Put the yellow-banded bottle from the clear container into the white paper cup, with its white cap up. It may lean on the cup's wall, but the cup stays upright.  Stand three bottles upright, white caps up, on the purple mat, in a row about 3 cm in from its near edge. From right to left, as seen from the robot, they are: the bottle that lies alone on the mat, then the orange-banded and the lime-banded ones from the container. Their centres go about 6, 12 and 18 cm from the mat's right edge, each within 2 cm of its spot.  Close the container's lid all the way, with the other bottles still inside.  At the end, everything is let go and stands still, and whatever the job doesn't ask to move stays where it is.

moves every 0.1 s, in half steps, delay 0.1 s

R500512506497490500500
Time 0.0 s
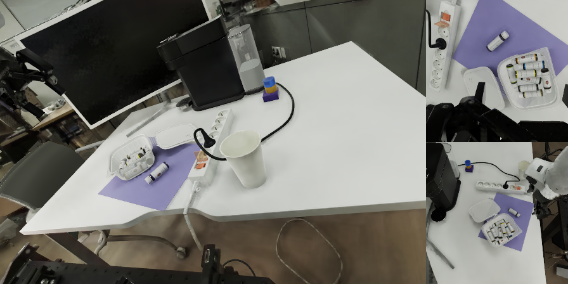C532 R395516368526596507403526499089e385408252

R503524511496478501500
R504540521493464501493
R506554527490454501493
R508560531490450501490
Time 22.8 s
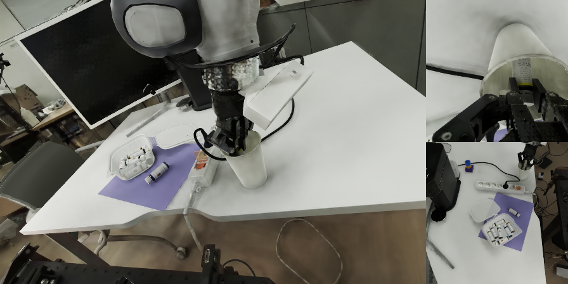C532 R487570342477595521430499428022e418425313

R509502497
R506502497
R501500499
hold
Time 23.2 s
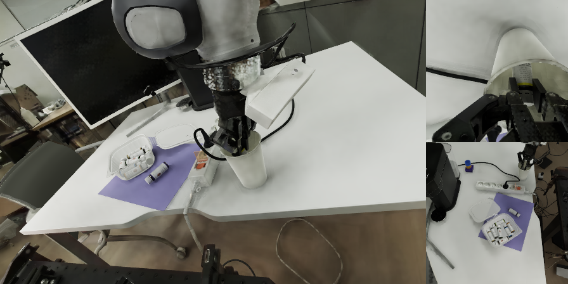C532 R489570342479596520430500428022e418426313

hold
hold
R499500499500500503514
R499500499500500503507
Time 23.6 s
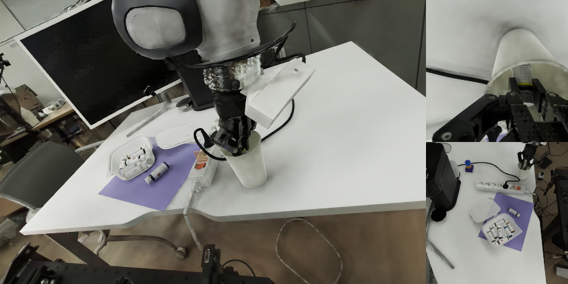C532 R489570342479596520430500428022e418426313

R499500499500500503507
hold
hold
R496500501
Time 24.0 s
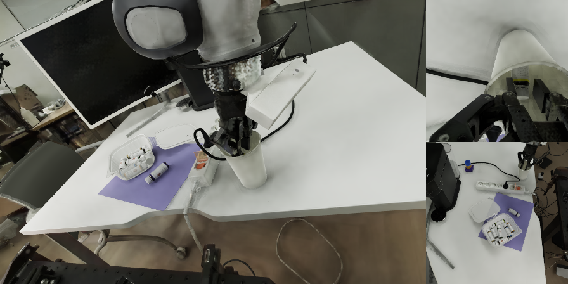C532 R489570342479596520430500429029e418426313

R496470501
R497440500
R499402499
R494368500
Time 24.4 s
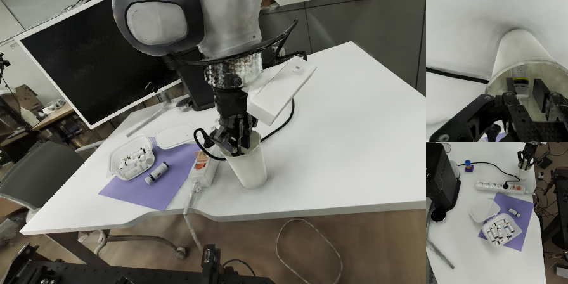C532 R490568342479596519431499428029e418424312

R464358520503510497500
R433360537503516494500
R400404548503520492500
R383448554503520489500
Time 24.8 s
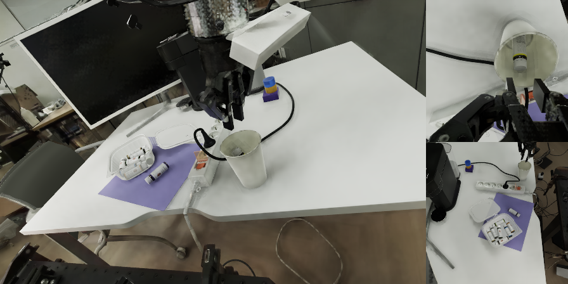C532 R490550344483597517429500430029e413416300

R378484552505522487500
R402500533503518492500
R407504533502518490500
R413502536503518489500
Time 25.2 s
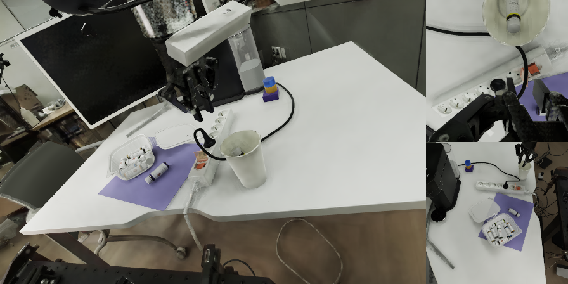C532 R476547352490598518423504436029e408410286

R408502546503520486500
R418500539504516490500
R416500539503516489500
R417500540503518489500
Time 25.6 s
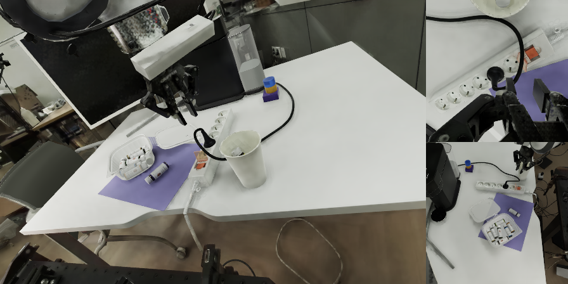C532 R466548358498599517419508442029e407409283

R410500544503520486500
R421500536504518490500
R418502539504518490500
R418502539503518489500
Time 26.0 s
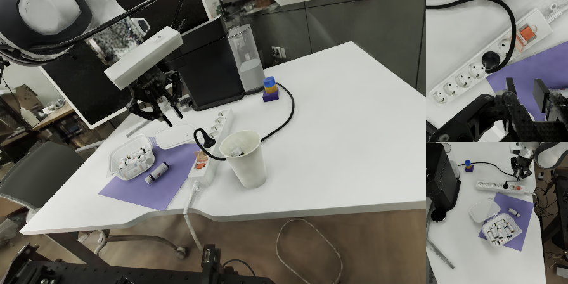C532 R456549365506599516415513448029e405409282

R410502544502520487500
R424502536503516492500
R424506536504518490500
R425508538503518489500
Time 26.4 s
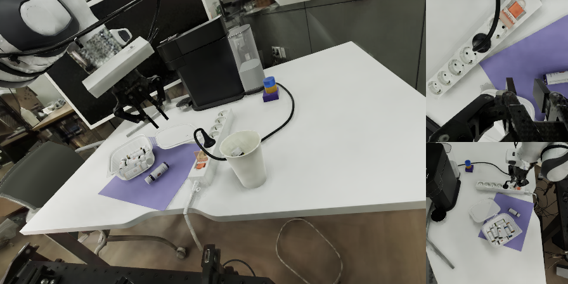C532 R445549371513598514413518455029e403409284

R418512545500520486500
R430512539500516489500
R431516544499516487500
R432520545496516487500
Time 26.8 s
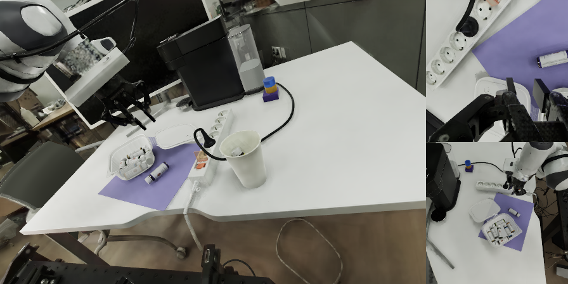C532 R435550377519597514410523462029e400409286

R427524551496518484500
R438522542496514487500
R440532541497512489500
R442542541497512491500
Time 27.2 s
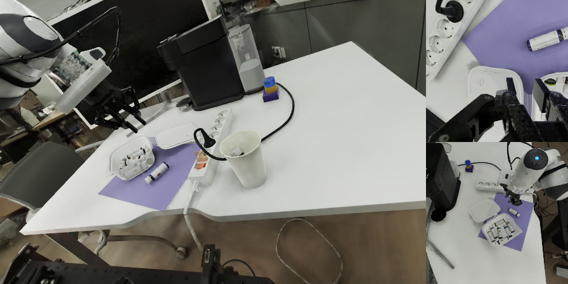C532 R424552383524596512409527468029e396411292

R437550544497510489500
R448544535497508491500
R447552537497506491500
R451556536499504493500
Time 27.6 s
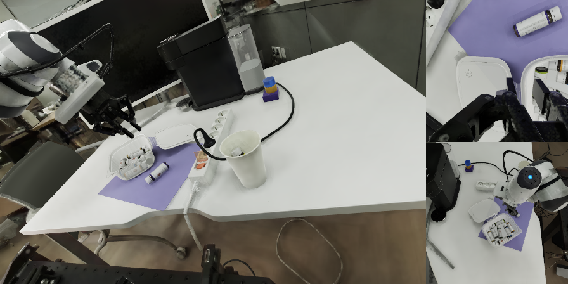C532 R416558388527596510409529471029e391414300

R452556534499504496500
R455554531
R464544526
R468536522
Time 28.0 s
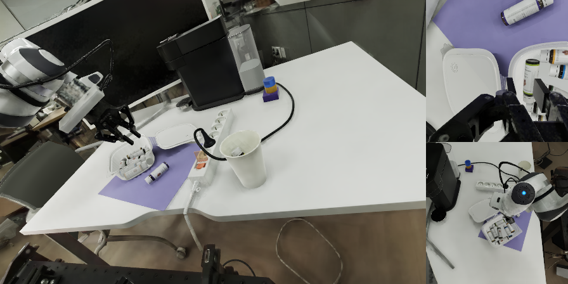C532 R410564392529595508409530471029e387418307

R471530519
R473526518
R473524515
R473522515
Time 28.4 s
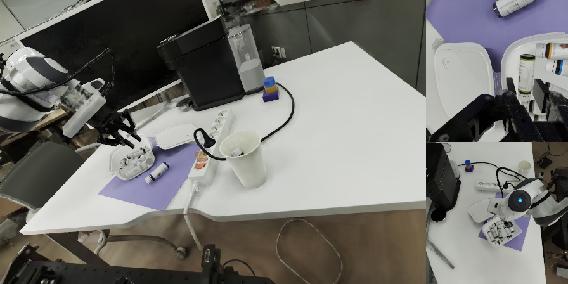C532 R408568394530595508409531471029e385421311

R474522513
R474522513
R476520512
R479516509
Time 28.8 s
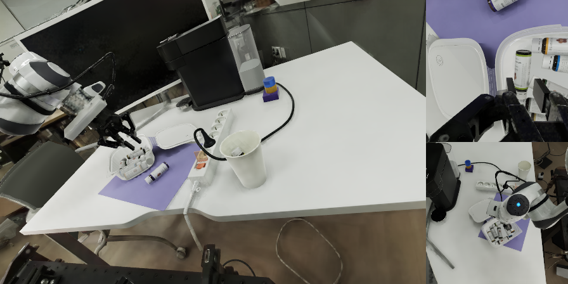C532 R406571396530595508409531471029e384423313

R481512507
R486508505
R487506504
R489504503
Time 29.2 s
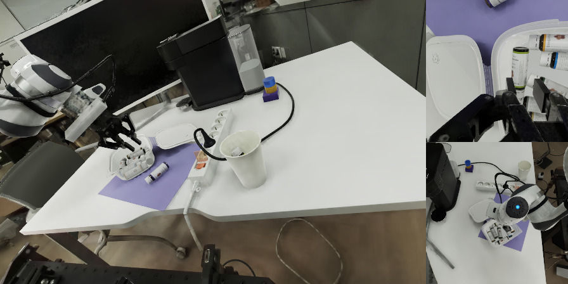C532 R404572396530595508409531471029e383424315

R493504501
hold
R506500500
R506498500
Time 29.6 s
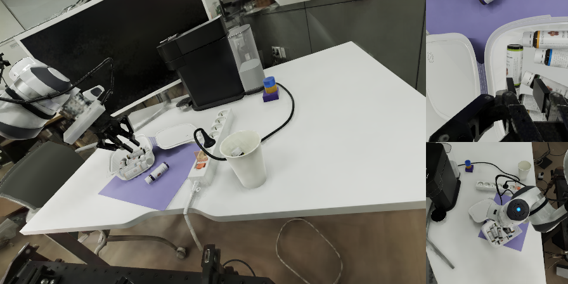C532 R403573397529595509409531472029e382424315

R504498499
hold
hold
hold
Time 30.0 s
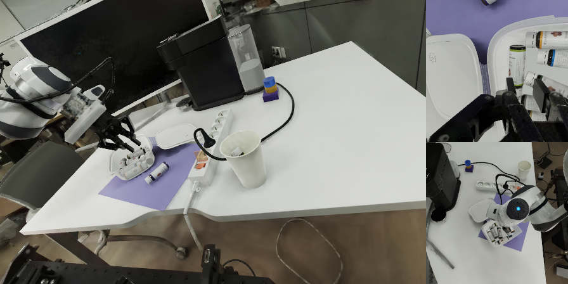C532 R403572397530595509409531473029e382424315

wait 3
R510520490
R516536482500502500500
R516538482
R519546482
R516544488
R513534490
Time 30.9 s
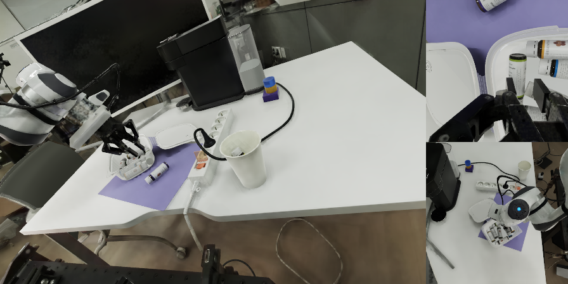C532 R405577395529595509409531473029e381427317

R511532495
R511528497
R511526500
R510518502
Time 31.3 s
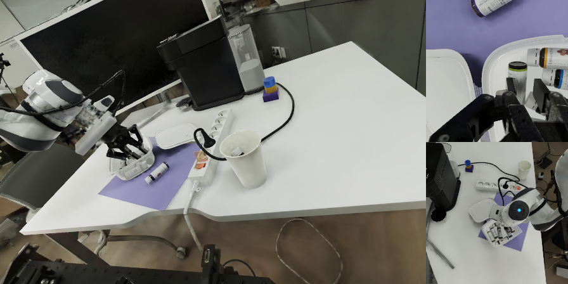C532 R407582394530595509409531473029e380429320

R508520503
R507524502
R507528502
R507530502
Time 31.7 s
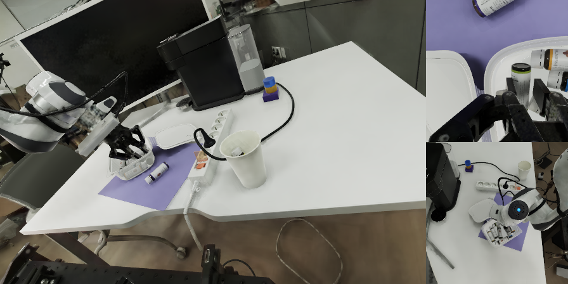C532 R408583394530595509409531474029e380430321

R504526502
R503524500
R503522500
R503522500
R503522500
R503522500
R503522500500502500471
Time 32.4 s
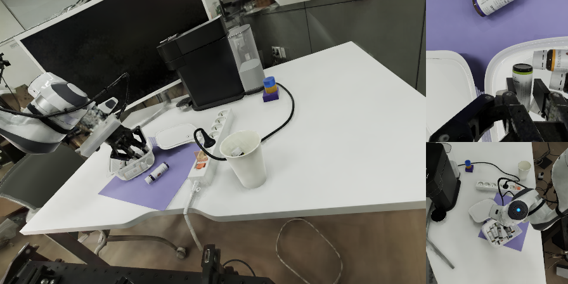C532 R408584394530595509409531473029e380431322

R503522500500502500471
R503520500500502500474
R503518500499500499479
R503518500499500499480
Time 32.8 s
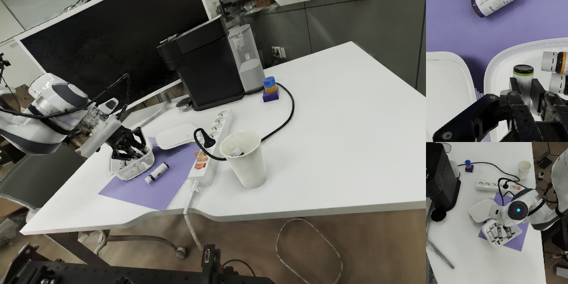C532 R408584394530595509409531474021e380431322

R503518500499500499480
R503518500
R503518500
R503518500
R503518500
R503518500
R503518500
R503518500
R503518500
R501504501
R500490500
R497478500
R496464498
R496438498496494501490
R494412497494490503490
R496378496491482505490
R497354491488476508490
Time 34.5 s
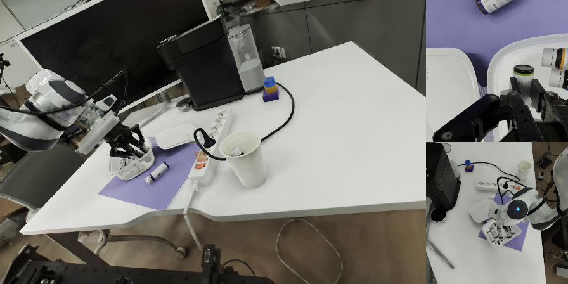C532 R408580395529595509409531472020e382428320

R505362470483466511490
R511378451480458514490
R516418427477452516490
R521452411476450518490
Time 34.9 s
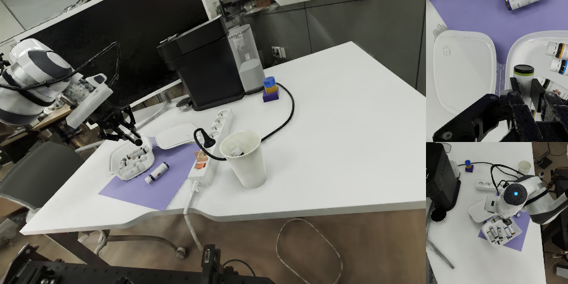C532 R409564395524597507414525456020e389420310

R521476406476448518490
R521486406476448518490
R519486407477448519490
R518484411478448518490
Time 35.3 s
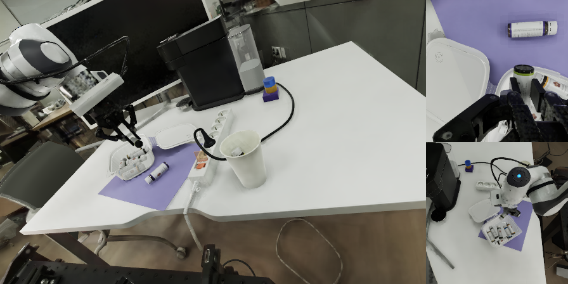C532 R413563385516599501425512435020e394416303

R519482413478448518490
R518480414478448518490
R518480414478446518490
R516480416480446519490
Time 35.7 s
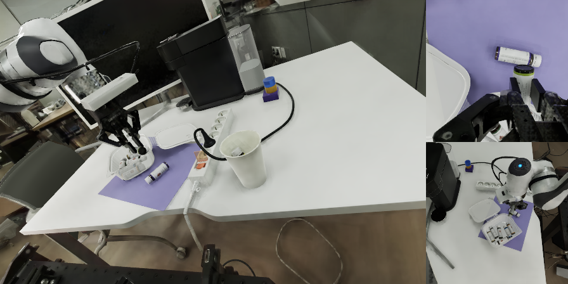C532 R418564374509599492443499418020e398414300

R518480417480448519490
R518482417480448519490
R518488417480448519490
R516494418480448519490
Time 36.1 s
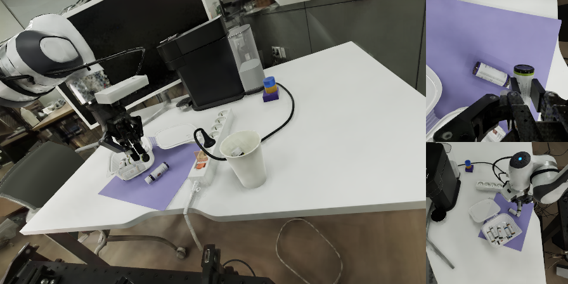C532 R422565364505598483466486407020e400413298

R512520431483454519490
R507542444485460517490
R501552458488468514490
R499560470488476511490
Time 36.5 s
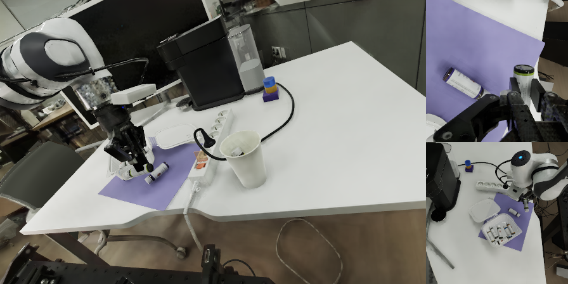C532 R425569354503597475488476404020e402414299

R498558483493482510490
R499550493496486507490
R500540500498488507490
R500530503500490506490
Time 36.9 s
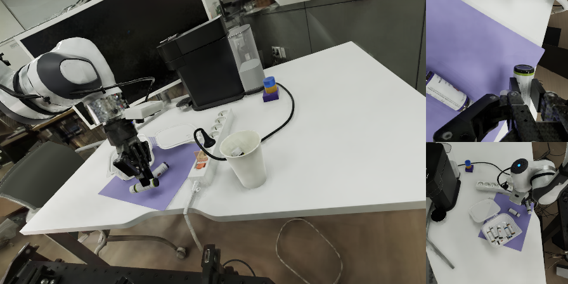C532 R425577350502596471496471404020e403417306

R501522504500492506490
R500518506501494504490
R500516506501496504490
R498516507501496504490
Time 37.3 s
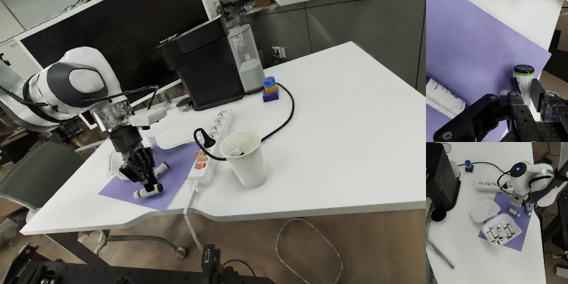C532 R426582350502595470499470405020e404420310

R498516507501496504490
R498510507
R498506507
R498500507
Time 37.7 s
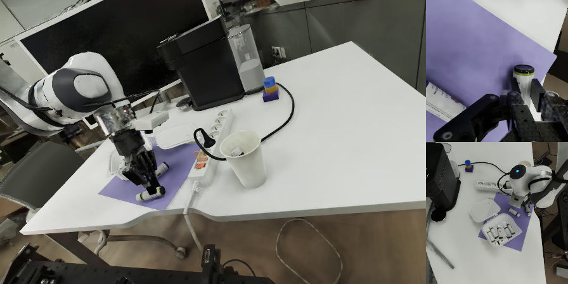C532 R426584350502595470499470405020e404422312

R498496507
R498494507
R497494506
R498494504
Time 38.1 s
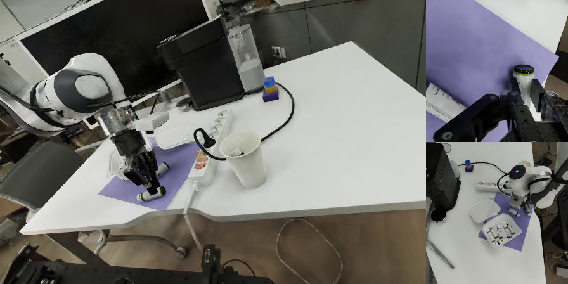C532 R426585350502595470500470405020e405422313

R499496501
R497496500
R499496499
R499496499
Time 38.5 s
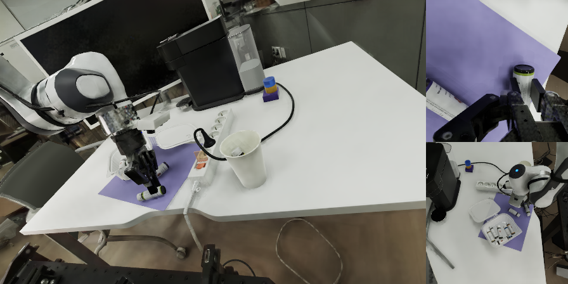C532 R426585351501596471501471404020e405422313

R499496499
R499496499
R499496499
R499496499
R499496499
R499496499
R499496499
R499498496
R499498496
R499500496
R499500496
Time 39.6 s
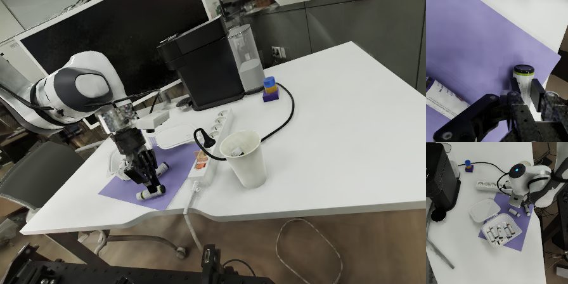C532 R426584351501596471501471404020e405422312

hold
hold
hold
hold
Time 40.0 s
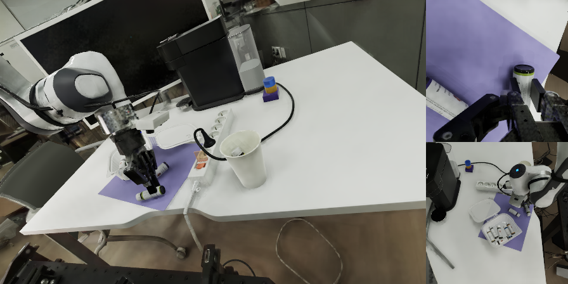C532 R426584350501596471501471404020e405422312

hold
R500500500500500500514
R500498500500500500514
R500498500500500500514
R500500500500500500513
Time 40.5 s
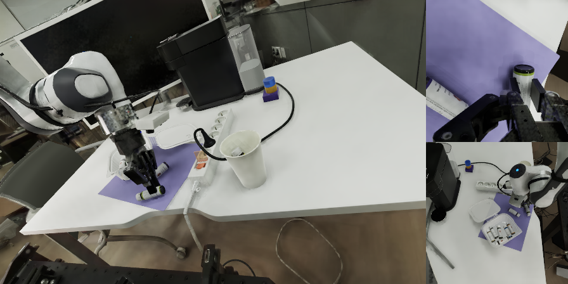C532 R426584350501596471501471404025e405422312

R493486498503498489512
R487474498505496479508
R484474498505492465508
R484476498504490455500
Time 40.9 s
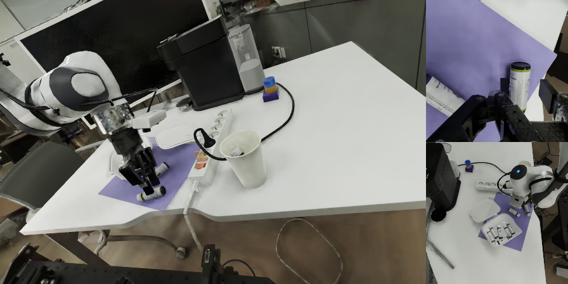C532 R425583350505596471501471404042e403421311

R484484498506488448500
R486490500507488446500
R489496500513490447500
R492496500517492448500
